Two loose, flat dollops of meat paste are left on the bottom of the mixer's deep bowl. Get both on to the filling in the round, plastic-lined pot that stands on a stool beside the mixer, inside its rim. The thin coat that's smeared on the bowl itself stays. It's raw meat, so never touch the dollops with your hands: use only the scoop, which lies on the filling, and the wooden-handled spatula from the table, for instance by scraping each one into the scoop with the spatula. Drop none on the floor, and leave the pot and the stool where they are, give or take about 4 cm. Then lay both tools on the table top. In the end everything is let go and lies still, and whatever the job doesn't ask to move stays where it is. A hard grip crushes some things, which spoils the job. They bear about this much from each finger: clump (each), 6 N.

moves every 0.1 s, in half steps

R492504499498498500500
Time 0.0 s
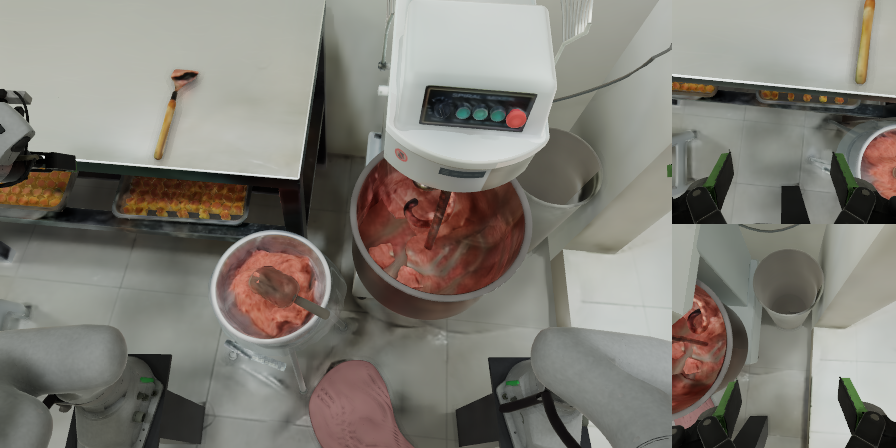C564 R673697375499587550600501499088e623648234 L369699378501588548600499499088e385656228

R486508496496494499500
R467522491490488497500
R450532484484482496500
R430542479481476493500
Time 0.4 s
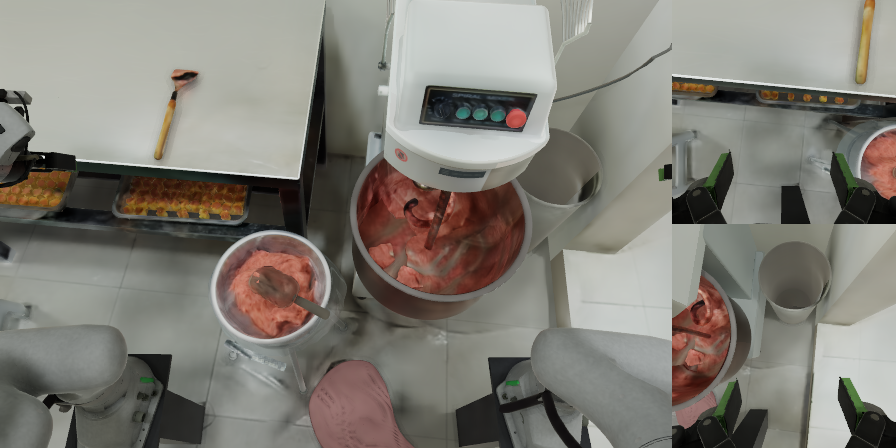C564 R668700375497589546600501505088e623648234 L369699378501588548600499499088e385656228

R421548474477472491500
R429542475479474491500
R429542471479472489500
R428544469479472489500
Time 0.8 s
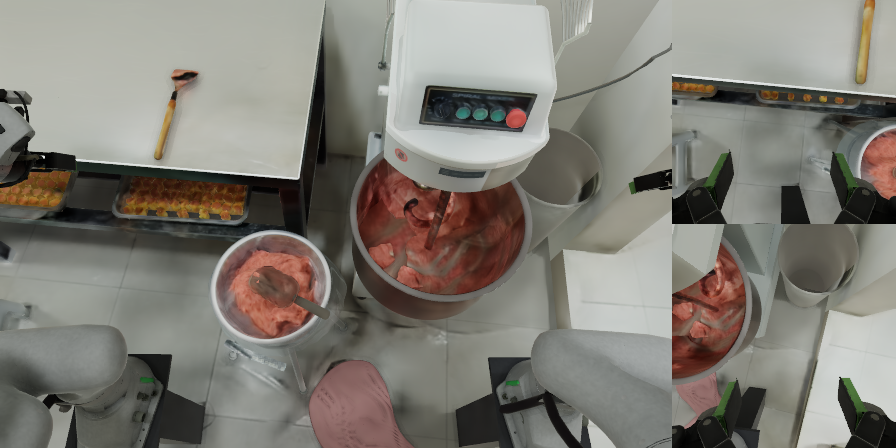C564 R657708372494593535598500518088e624648235 L369699378501588548600499499088e385656228

R432542470481472489500
R430544469479472489500
R428544467479470489500
R434540468481472489500
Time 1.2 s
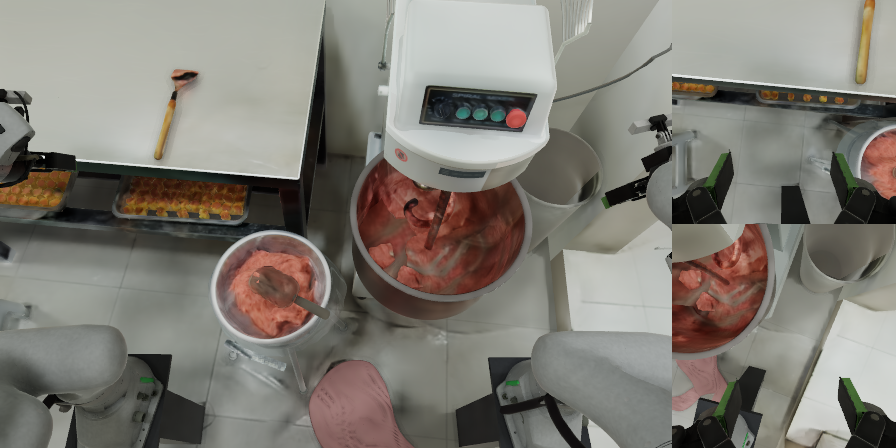C564 R646714369492597524595500531088e626647235 L369699378501588548600499499088e385656228

R432542470482472487500
R430546469482470487500
R435544472481472489500
R433546476483470489500
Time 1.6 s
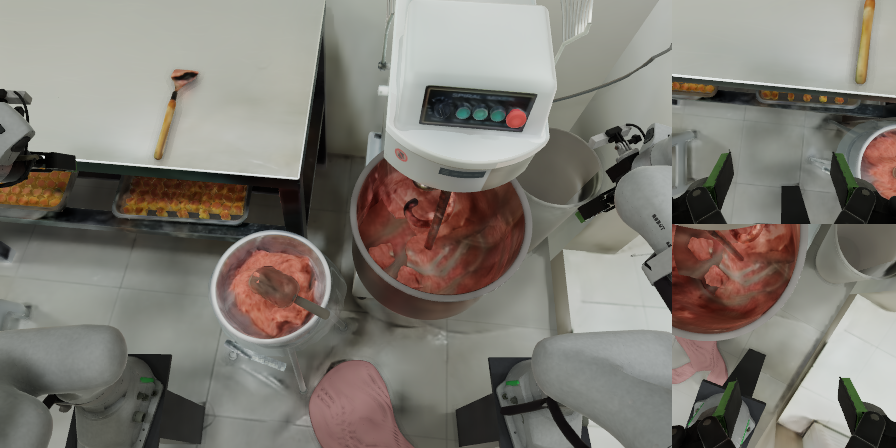C564 R635721366493599515590500544088e629647236 L369699378501588548600499499088e385656228

R430548479485470492500
R430548481487470494500
R425552485490468497500
R421552488494466499500
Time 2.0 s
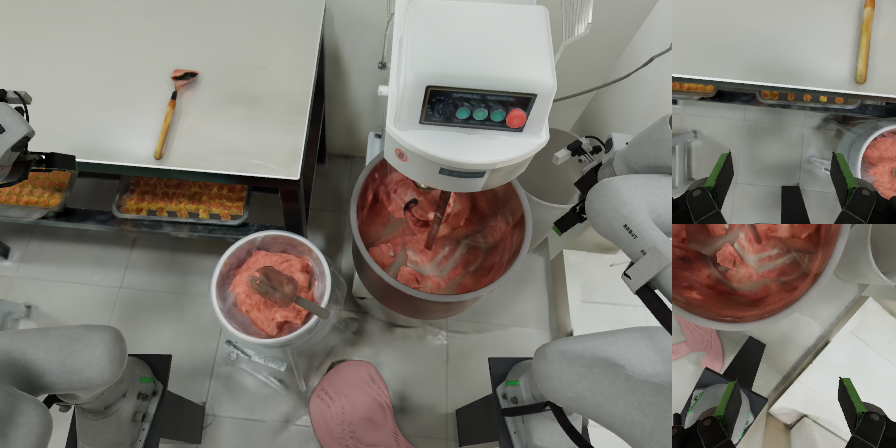C564 R624728363495600508582500557088e633646238 L369699378501588548600499499088e385656228

R416552494498466502500
R411554497499466504500
R409554499501466504500
R407556500501466504500
